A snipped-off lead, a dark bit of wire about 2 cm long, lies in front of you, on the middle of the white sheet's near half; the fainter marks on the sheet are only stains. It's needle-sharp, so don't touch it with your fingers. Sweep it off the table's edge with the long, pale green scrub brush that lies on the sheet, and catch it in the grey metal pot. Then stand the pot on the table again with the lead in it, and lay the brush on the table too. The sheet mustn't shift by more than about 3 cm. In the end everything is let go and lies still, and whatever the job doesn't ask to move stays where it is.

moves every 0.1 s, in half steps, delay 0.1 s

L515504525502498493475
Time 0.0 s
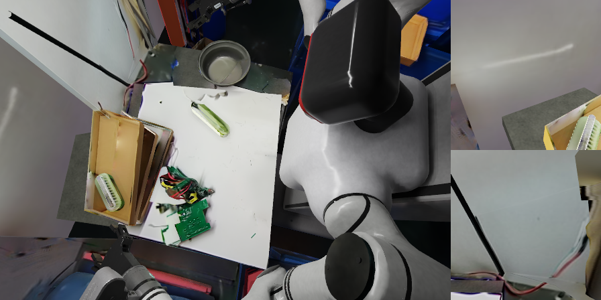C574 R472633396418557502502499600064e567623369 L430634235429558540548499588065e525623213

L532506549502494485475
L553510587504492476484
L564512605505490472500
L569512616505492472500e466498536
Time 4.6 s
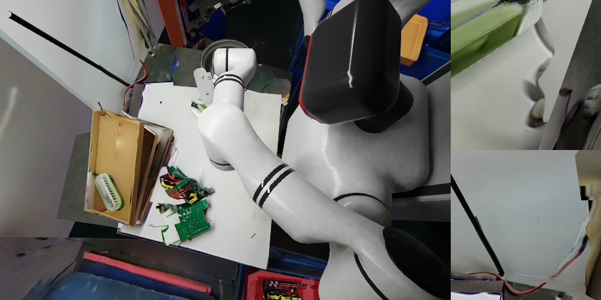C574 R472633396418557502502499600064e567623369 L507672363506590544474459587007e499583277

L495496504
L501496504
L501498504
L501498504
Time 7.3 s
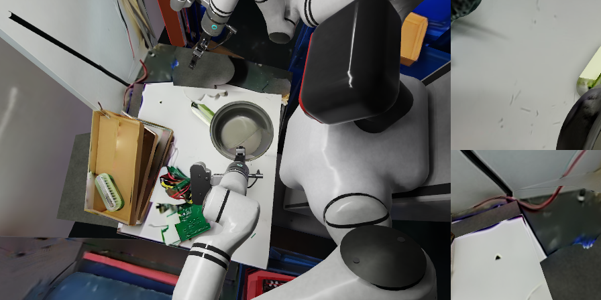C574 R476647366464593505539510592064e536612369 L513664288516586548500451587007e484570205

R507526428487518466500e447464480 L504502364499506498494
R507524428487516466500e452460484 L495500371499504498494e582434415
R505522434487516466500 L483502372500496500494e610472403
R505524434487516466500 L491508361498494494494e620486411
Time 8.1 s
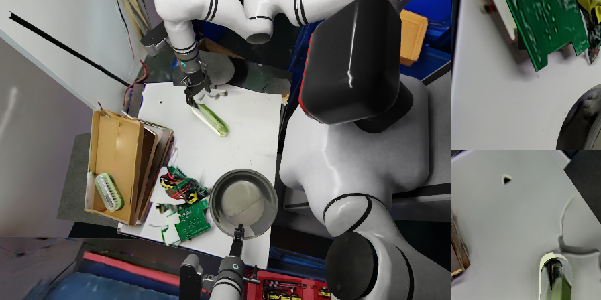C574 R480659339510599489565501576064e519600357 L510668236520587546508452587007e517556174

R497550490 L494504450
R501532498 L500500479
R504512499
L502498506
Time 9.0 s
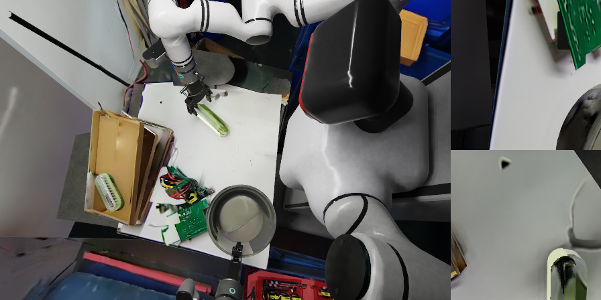C574 R479668337514598487567500575064e518599355 L509669227521586546505452587007e521557172

R476560527500500500494
R485562514501500502494
R495546504
R498530501
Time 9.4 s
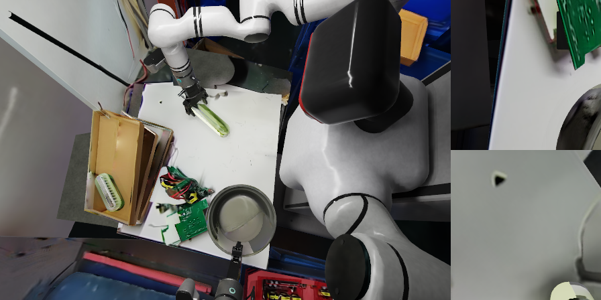C574 R476680341514598487566500575059e516597355 L509668227521586547505451587007e521557172

R498512499500500500460
R499502498500500500460
R499498498500500500460
R500500500500500500460
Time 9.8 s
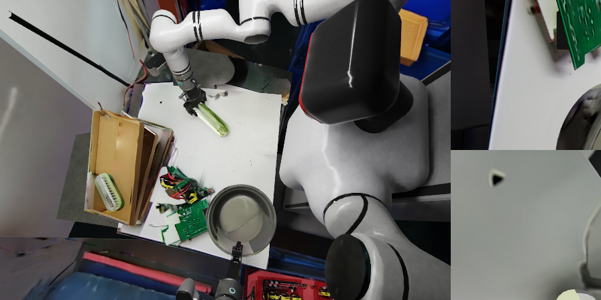C574 R475682341514598487566500575040e516597354 L509668227521586547505451587007e521557172

R500500500500500500461
R500500500500500500461
R500492500
R502484499
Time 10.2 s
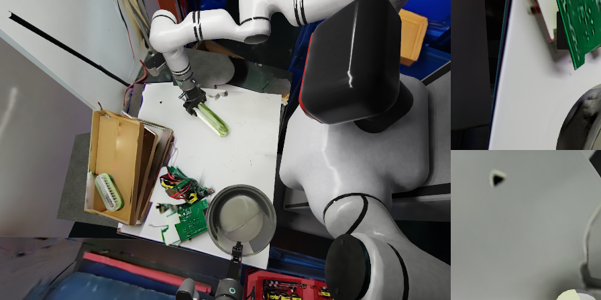C574 R475682341514598487566500575040e516597354 L509668227521586547505451587007e521557172

R502470499
R501464502
R499476502
R499490502
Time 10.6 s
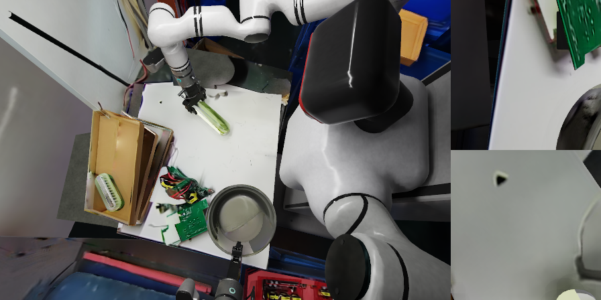C574 R475677341514598487566500575040e517597355 L509668227521586547505451587007e521556172

hold
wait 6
R519500484500512500490 L524502489
R536500471500526500490 L550502480
R568508452499538496490 L587502463
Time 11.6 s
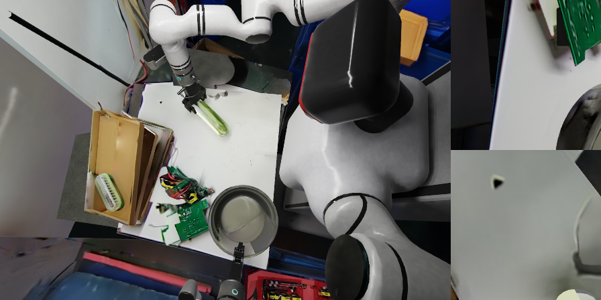C574 R477675340512598487572501570040e519600355 L512669226521586547506451587007e523555172

R583508442499548498490 L603502453498498501494
R591508433498548499490 L616504447495496497494
R589508432498550499490e580564480 L617504449495496497494
R587508430498550499490e575550494 L617502449e582482502
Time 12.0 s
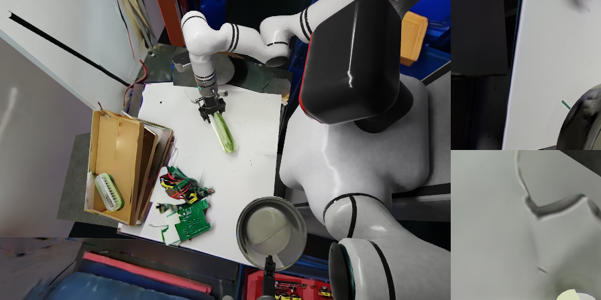C574 R492676329507598484592500540040e533615352 L532669217520587546508452587007e536550171

R587506432498548499490 L619502450e585486506
R565514451498536499490 L616512453499496496494
R543522467496522499490 L608520462499494496494
R517526487498512501490 L570550476
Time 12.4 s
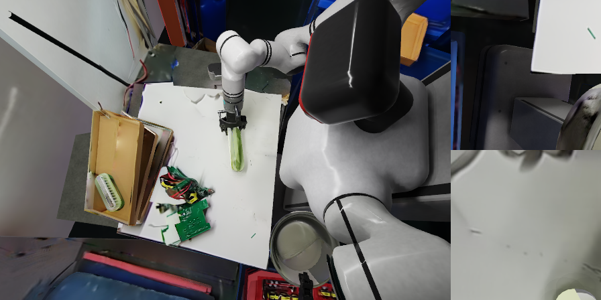C574 R507678318502598481599500511040e545623351 L554671206520587545508453588007e550549171

R505526495 L547576489
R499518498500500500514e496492532 L517602502
R499508498e488488541 L504616507
R497502505 L497608513
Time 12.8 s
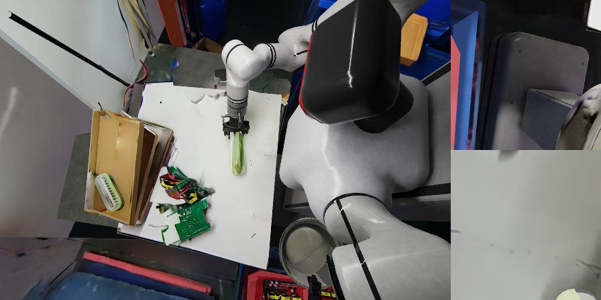C574 R508682316502598481600500507044e548623354 L563688202520588544505454589007e557563171

R499502502501500502494 L498592515
R499500498500500500492e490490525 L502564514e507574519
R498500501500500500494e484486533 L501544512e507554517
R495500504 L505522509
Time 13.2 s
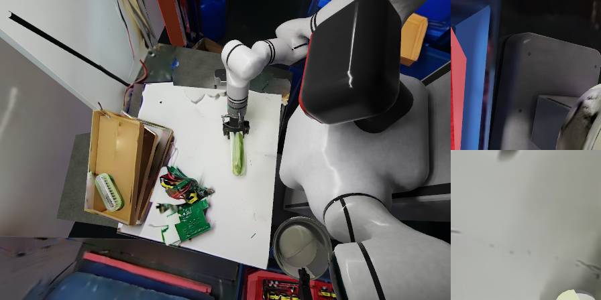C574 R508682316502598481600500507045e546622358 L562704203519587544505454589007e557581173

L505508505
hold
hold
hold
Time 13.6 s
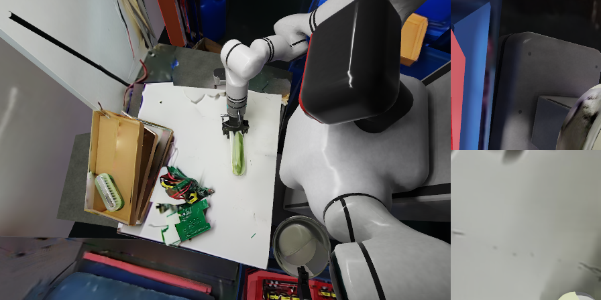C574 R508682316502598481600500507045e545621361 L562706204520587545505453588007e557584174

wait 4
R506500500 L477498523
R513500501500498500500 L453498546
R524500504500496500500e506492529 L423500573
R533502505500494500500e506490538 L413502584
R540500510500492500500 L428500601501504504494
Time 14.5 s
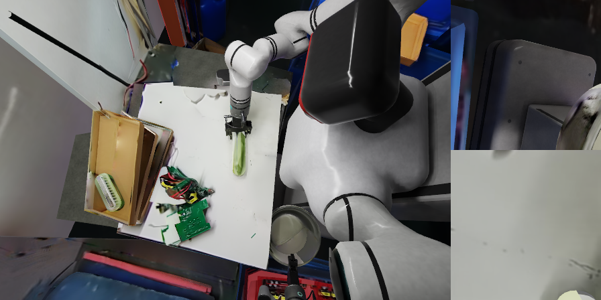C574 R511682316502598481600500509044e547621363 L553706215521587545503453588007e549584173

R546500508500492500500 L450500605501506504494
R552500506500492500500 L489500617501506504494
R550500507502494499500e522496527 L502500628502506506494e492554523
R550500507502492499500e518494528 L513494646506508507494e584580533
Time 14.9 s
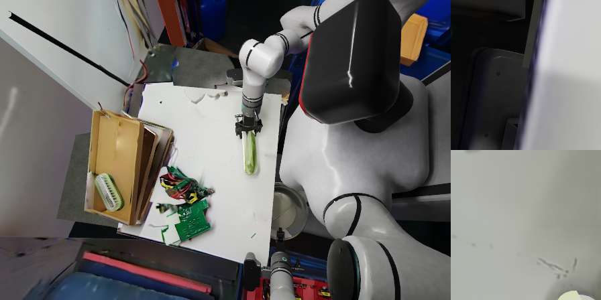C574 R520682317502598481599500515044e551621368 L547706236522587544502454589007e534589175

R548500508500490500500 L523502649502502506494e623600553
R550500507500490500500 L526504638e608596568
R550502507500486500500 L516500624
R544502509500486500500 L514496587
